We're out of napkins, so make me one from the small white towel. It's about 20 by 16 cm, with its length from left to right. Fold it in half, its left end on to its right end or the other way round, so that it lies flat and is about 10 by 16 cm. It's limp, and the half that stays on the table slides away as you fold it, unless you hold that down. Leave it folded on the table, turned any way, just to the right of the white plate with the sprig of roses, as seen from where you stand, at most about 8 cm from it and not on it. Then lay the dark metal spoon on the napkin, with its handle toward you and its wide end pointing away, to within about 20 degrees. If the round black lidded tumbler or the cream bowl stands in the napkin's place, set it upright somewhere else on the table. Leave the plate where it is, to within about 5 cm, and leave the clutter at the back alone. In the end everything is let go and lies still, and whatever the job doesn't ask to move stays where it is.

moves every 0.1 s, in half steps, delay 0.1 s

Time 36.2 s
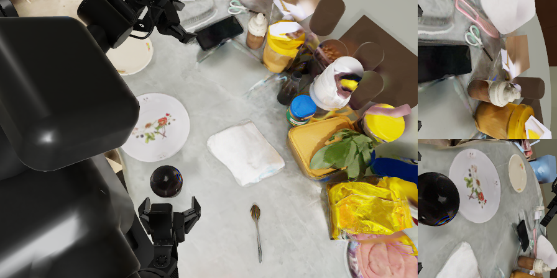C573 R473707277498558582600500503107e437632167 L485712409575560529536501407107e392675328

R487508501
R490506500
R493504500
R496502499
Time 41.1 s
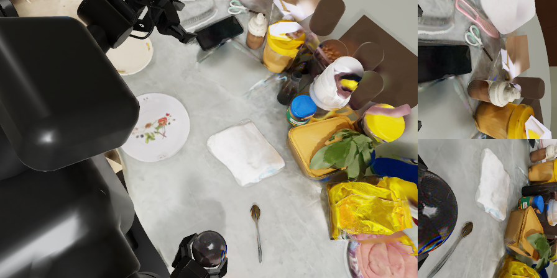C573 R501717244551558564579500438089e433623166 L485712409575560529536501407107e392675328

R524512470503516500490e512506494
R521510478503512500490e520506490
R514506488503506500490
R510504490501506498490
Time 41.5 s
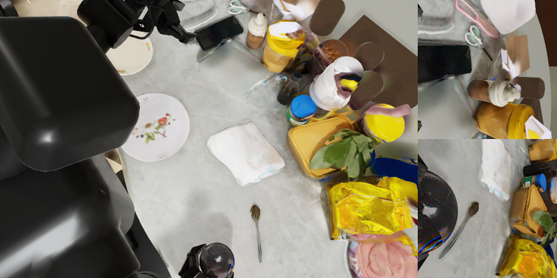C573 R506720237557558559572500431089e434624166 L485712409575560529536501407107e392675328

R511502491501506498490
R511500495e512502494
R511500495503506500490e514502491
R506500499
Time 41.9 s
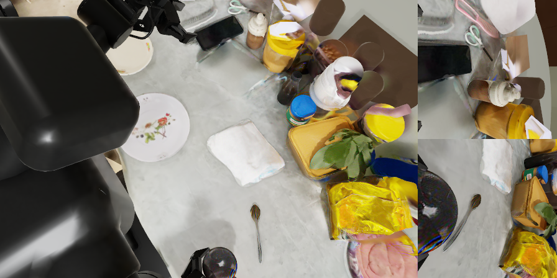C573 R508722235559558556569500428089e434625166 L485712409575560529536501407107e392675328

R500502503
R501504506
R500504507
R496502505500500500519
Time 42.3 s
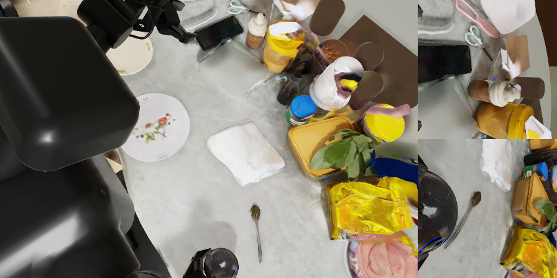C573 R509722235560557556568500427089e436626165 L485712409575560529536501407107e392675328

R496502502500500500519
R496500502502500501516
R498498503502500501505
R498498503
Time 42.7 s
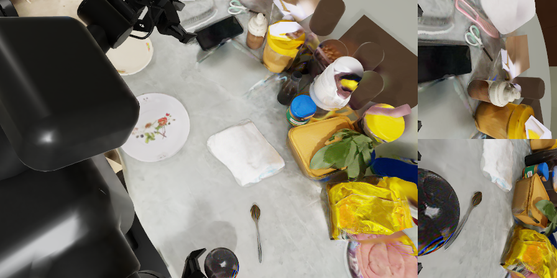C573 R508723235560558556569500427107e436626165 L485712409575560529536501407107e392675328

R498498503
hold
hold
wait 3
R500470500 L510506473501510498460
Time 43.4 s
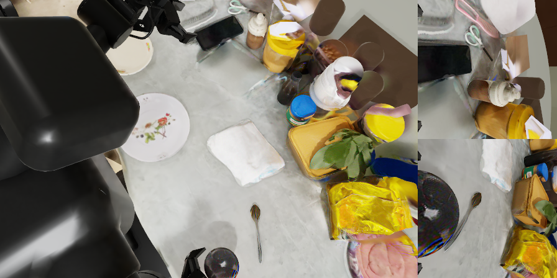C573 R508723235560557556569500427107e436625165 L485712409575560529536501407107e391675328

R501440498 L520512445500522497460
R502438494 L519518440498522499460e462488512
R514460505495498511500 L518516441500522500479e459486519
R525474516492496521500 L518518434501526498491
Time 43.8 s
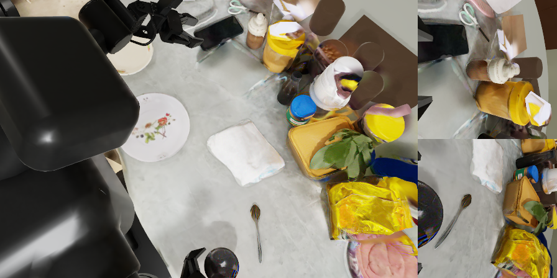C573 R508714235558559556568502427107e436619163 L490713400579558519523500403062e388674329

R532470523494494518500 L517516439500522497500
R532478523494494518500 L516518440498520499500
R534486527490492520500 L521514434500524500500e478488521
R536486529491492516500 L517514439500522500500e480488525
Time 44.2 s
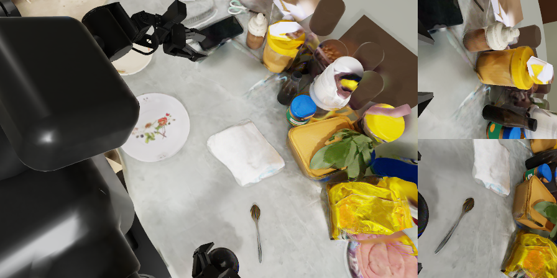C573 R513710239545571554569510429107e444617158 L494715387583556506507500400057e384672330

R541486532491492516460 L516514440501522498500
R543492533489492519460 L521516434500524497500
R546486536492490511460 L517514439498522499500
R546490538490490510467 L519512442498522499500
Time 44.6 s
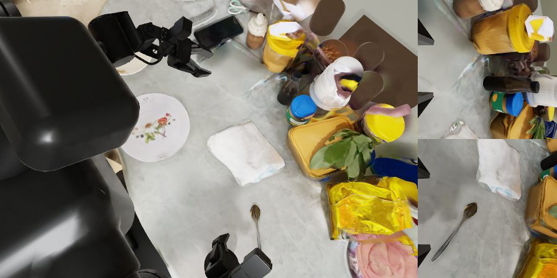C573 R517710245529582550571516431072e458627157 L498718374583555492491500400057e382671333

R545498543485492517480e597596536 L524510436500524497500
R551494542489492512491e593590545 L522510442500522497500
R553494553490494510500 L522510442500522497500
R546506556483494513500 L523510438501524498500
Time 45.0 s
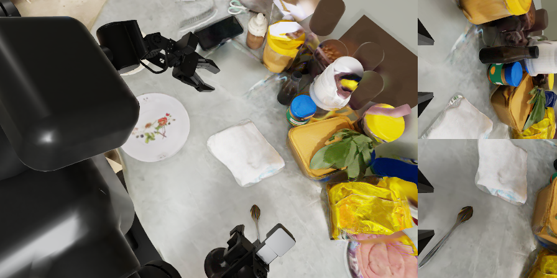C573 R523711252515589542572519433046e476642164 L503720362582553478475500403057e383671335

R549504558487494511500e632528554 L522508442500522497500
R545508560486496509500e631504551 L522508446500520497500
R539518555479498509500 L521512444500522497500
R537518564480500510500 L522510442500522497500
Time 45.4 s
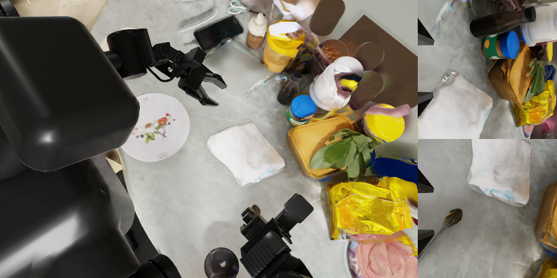C573 R529713262504595531572518433046e500650176 L507722350578551465460500409057e387672337

R537520569483504507500 L521510444500522497500
R533522571485508504500 L523508440500522497500
R526522570484508505500e557512586 L525512442498522499500
R517510545490504503500e544494549 L517504466498514499500
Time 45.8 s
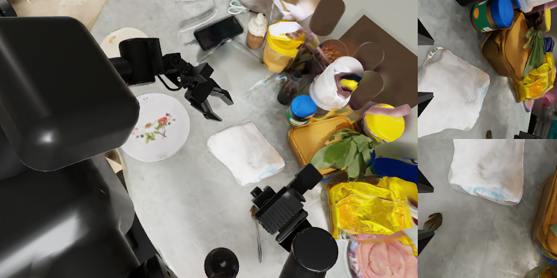C573 R535719277498599515567513426046e514655194 L511725336572550451444500417057e392673338

R519514541491508499500 L516506467500514497500
R521528550486516499500 L518512454500518497500
R514528559486516502500 L522514446498520499500
R511514543492510501500e527492544 L517506466498514499500e525498516
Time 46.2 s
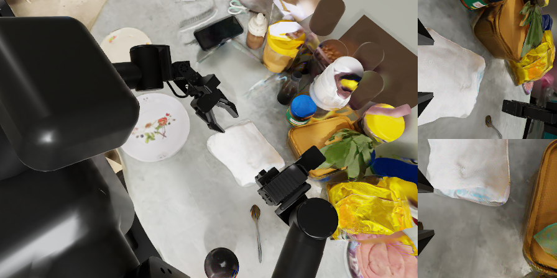C573 R539724286499600506560505420046e520657206 L514727327566549443434500425057e398673340

R508518530496506499500e526484526 L513508475498510499500e523498516
R513524519495506496500 L510516480501510498500
R507524517496508499500 L508516479500508500500
R505518516497506500500 L509512481498508499500
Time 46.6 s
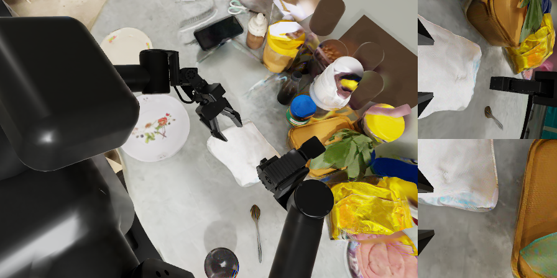C573 R540728291499600503555503417046e523656213 L516730323562548438430500429057e403673341

R505516514496504499500e514490515 L508508486498506499500
R505512511e517486510 L507506490500504500500
R508508506497502498500 L505504489e512496514
R508508506 L505506489500504500500e511496515
